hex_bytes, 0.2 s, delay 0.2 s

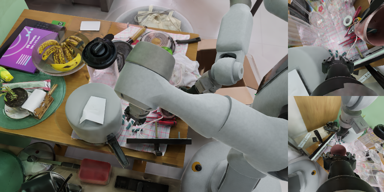R 96 904 492, -63 77 -5, -45 -31 83, 80. L -58 988 469, -20 97 15, 81 25 -53, 24. Camera 1040, 0 85 52, 100 0 0

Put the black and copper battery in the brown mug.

8008008008008008006308028028957FF80C810C11
